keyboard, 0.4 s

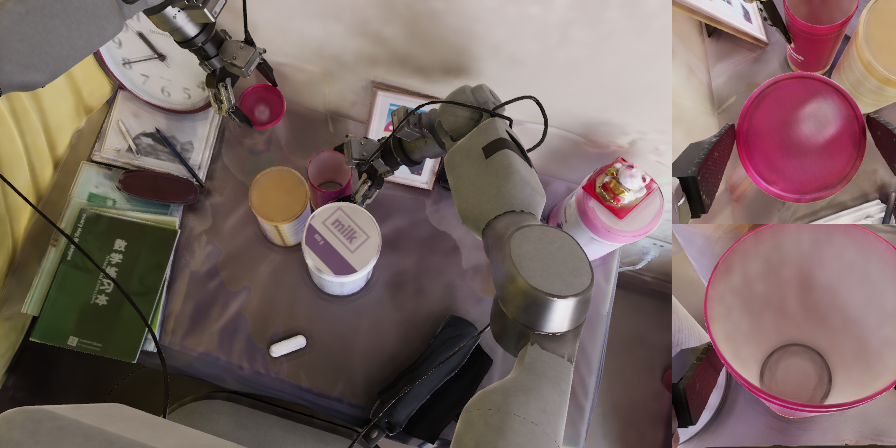R -12 988 372, -70 71 -7, -10 0 99, 88. L -124 874 467, 44 87 -21, -44 0 -90, 81. Camera 1090, 0 96 28, 100 0 0

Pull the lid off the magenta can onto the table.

R> d17 r12 w1 L> a3 f25 s4 q1 x41
